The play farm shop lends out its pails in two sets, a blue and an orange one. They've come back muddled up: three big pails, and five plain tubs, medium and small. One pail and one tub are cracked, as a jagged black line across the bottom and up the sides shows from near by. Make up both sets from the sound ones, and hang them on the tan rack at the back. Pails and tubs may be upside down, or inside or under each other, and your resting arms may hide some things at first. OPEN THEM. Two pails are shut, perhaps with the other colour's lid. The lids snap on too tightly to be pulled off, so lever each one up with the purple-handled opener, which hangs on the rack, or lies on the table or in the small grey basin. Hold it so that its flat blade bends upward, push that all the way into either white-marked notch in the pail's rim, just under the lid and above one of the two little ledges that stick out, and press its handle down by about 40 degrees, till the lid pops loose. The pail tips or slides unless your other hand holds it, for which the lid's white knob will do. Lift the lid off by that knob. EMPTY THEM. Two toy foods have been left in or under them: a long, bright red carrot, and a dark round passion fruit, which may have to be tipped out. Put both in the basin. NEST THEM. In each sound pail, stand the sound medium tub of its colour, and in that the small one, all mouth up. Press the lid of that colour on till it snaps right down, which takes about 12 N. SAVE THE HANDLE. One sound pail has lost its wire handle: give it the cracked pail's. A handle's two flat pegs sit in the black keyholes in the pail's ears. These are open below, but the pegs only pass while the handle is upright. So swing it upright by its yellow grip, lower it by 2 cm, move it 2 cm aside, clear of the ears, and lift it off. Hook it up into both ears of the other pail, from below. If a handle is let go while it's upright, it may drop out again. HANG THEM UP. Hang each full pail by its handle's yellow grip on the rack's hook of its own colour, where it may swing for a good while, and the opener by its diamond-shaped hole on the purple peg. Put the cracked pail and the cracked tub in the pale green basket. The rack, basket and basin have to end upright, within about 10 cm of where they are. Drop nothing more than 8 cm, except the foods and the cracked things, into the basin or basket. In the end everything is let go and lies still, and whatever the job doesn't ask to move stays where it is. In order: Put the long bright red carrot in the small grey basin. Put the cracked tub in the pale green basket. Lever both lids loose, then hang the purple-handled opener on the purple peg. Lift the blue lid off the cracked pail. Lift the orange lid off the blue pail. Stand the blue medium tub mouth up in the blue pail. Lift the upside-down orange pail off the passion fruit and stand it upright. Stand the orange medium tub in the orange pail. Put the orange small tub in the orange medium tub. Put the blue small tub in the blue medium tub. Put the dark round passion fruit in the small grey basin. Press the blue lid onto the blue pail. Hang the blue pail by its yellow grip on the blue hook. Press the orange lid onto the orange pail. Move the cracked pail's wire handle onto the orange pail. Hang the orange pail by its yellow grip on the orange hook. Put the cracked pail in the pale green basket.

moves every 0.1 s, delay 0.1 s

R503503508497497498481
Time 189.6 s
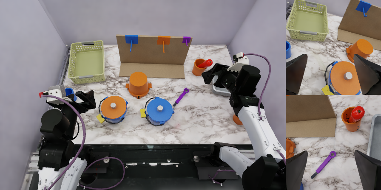C561 R585662363483533593595531506089 L438649331498508600596471504089

R506506516494495497481
R511510528490491495485
R515506537490488493500
R514500536493487492500
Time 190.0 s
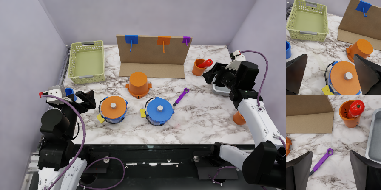C561 R588668369480544588595529507070 L438649331498508600596471504089

R512501535493485492500
R511505534492484492500
R511505532492485493500
R513510533490485493500
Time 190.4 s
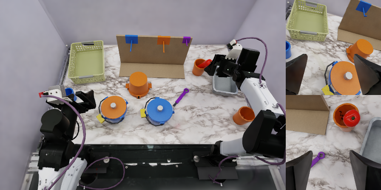C561 R593672382474554580596524515070 L438649331498508600596471504089

R512513530489485493500
R512512528490485493500
R510514522490486494500
R508514514491488495500
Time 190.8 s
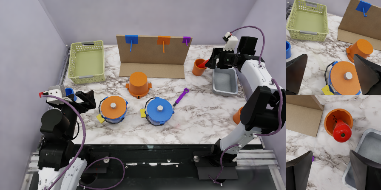C561 R597677392469564570595520524070 L438649331498508600596471504089

R506511510492490496500
R505508508494491497500
R504505507495492498500
R504503506497493498500
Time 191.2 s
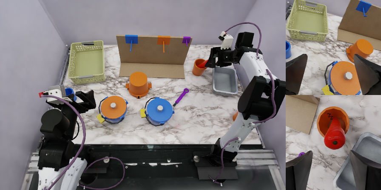C561 R599682396467571562594518530070 L438649331498508600596471504089

R503501505497494499500
R502501504498495499500
R502501504498495499500
R501503503498495499500
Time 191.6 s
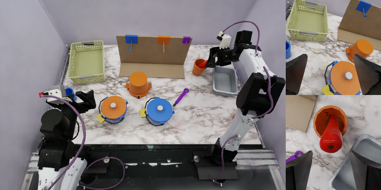C561 R599685397466574558593517533070 L438649331498508600596471504089

R501502503498496500500
R501499502499497500500
R500496502
R500494502
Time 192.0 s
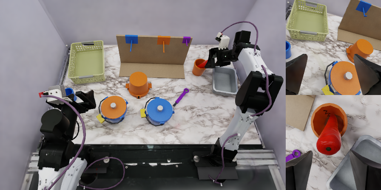C561 R600687397465576555592518534070 L438649331498508600596471504089

R500493503
R500493503
R500493502
R500497501
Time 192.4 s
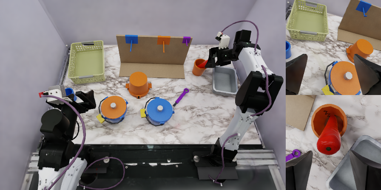C561 R600685398465575556592517535070 L438649331498508600596471504089

hold
hold
hold
hold
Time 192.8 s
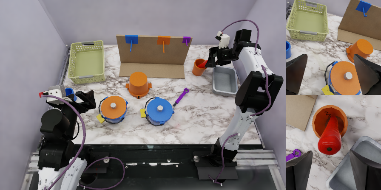C561 R599685398464575555592517536070 L438649331498508600596471504089

hold
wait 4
R498503501502504501500
R497506502503508502500
R494513503506514504500
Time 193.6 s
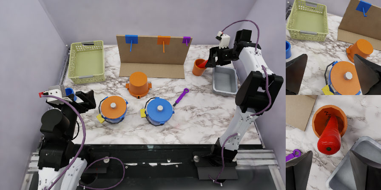C561 R600687398464574556592518535070 L438649331498508600596471504089

R492514503507518505500
R493501506509517502500
R495489514511514500500
R495484518512510498500
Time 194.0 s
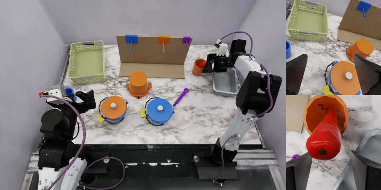C561 R598696397468573560595524522070 L438649331498508600596471504089

R495487515510509498500
R496493510507508499500
R496495508505507499500
R496495508505505499500
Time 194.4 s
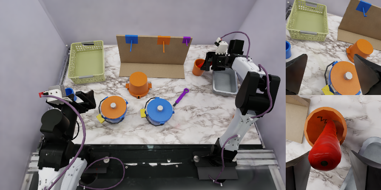C561 R597695400471570565596523519070 L438649331498508600596471504089

R496497508504504498500
R495500506503503498500
R495501503502503498500
R496502502501503498500
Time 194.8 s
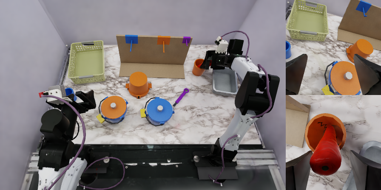C561 R597694402472568568596522518070 L438649331498508600596471504089

R497502501501503498500
R498503500500503498500
R497503500
R497503500
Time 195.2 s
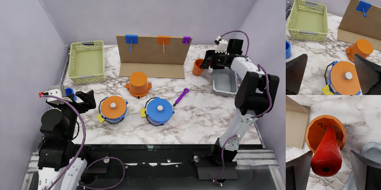C561 R597694403473568568596521517070 L438649331498508600596471504089

R497503499
R499501499
R501499500
R502496501
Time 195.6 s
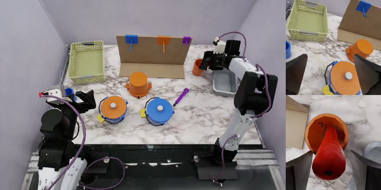C561 R596696402475569568597520515070 L438649331498508600596471504089

R501496500
R501496500
R500496499
R500496500
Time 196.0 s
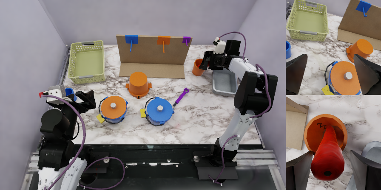C561 R596696403475569568597520515070 L438649331498508600596471504089

R500496500
R500496500
R500496500
R500496500
R500496500
R500497500
R499499499
hold
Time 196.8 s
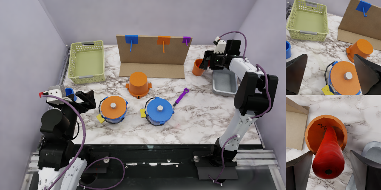C561 R596695403475568569597520515070 L438649331498508600596471504089

hold
hold
R500501499500499501460
R500501499500499501460
R499501499500499501460
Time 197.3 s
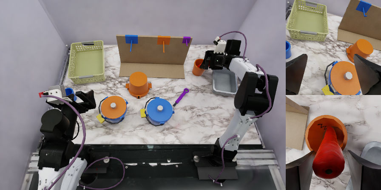C561 R596695403475568569597520516036 L438649331498508600596471504089

R498501500500500501465
R499501500500500501465
R499501499500500500465
hold
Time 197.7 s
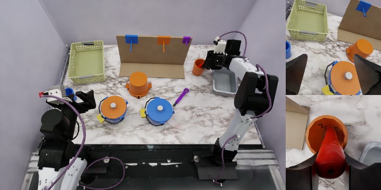C561 R596695402475568569597520516036 L438649331498508600596471504089

hold
hold
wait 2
R501488499
R502476497
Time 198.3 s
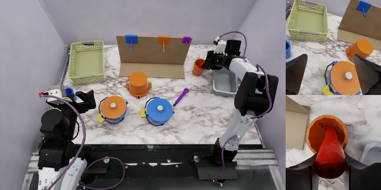C561 R596695402475568569597520516036 L438649331498508600596471504089

R504453493
R506431492
R510415492504501499490
R512412489505501498490
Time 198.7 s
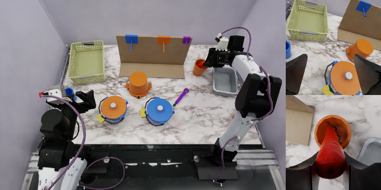C561 R596681401474567569597521516036 L438649331498508600596471504089

R523439479506504495490
R531466472508506493490
R534489471507507493490
R539504473509508491490
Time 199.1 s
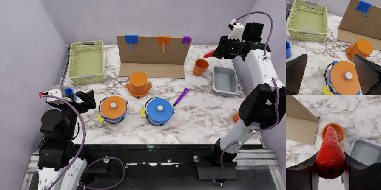C561 R601664393479562576598516513036 L438650331498508600596471504089

R542506482513509489490
R543508485515508488490
R545508487518509487490
R546507490520509486490
